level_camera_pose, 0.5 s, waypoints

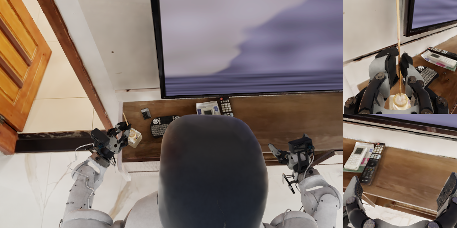R 391 1051 370, -24 25 94, 97 -3 25, 120. L -185 1071 436, 61 -23 76, 78 0 -62, 3. Camera 1248, -2 91 41, 100 2 0
R598763343476525594597497525120 L454768359561477576578500438003

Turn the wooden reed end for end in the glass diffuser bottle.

L454769360561477576578500438000
